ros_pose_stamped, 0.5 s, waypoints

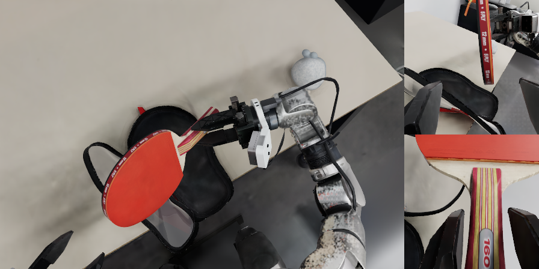R 304 -115 223, 30 95 -11, 40 -2 92, 32. L 233 130 259, 40 -90 -15, -87 -43 24, 60. Camera 110 3 844, 29 -18 -94, -54 -84 0
right_pose: {position: {x: 0.3039, y: -0.1149, z: 0.2226}, orientation: {x: -0.258, y: -0.700, z: -0.665, w: 0.028}}
right_gripper: {position: 0.0318}
left_pose: {position: {x: 0.2329, y: 0.1297, z: 0.2588}, orientation: {x: 0.682, y: -0.334, z: 0.499, w: 0.418}}
left_gripper: {position: 0.0597}

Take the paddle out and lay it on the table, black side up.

right_pose: {position: {x: 0.3048, y: -0.1158, z: 0.2301}, orientation: {x: -0.223, y: -0.701, z: -0.677, w: 0.025}}
right_gripper: {position: 0.0000}
left_pose: {position: {x: 0.2252, y: 0.1205, z: 0.2674}, orientation: {x: 0.682, y: -0.326, z: 0.469, w: 0.458}}
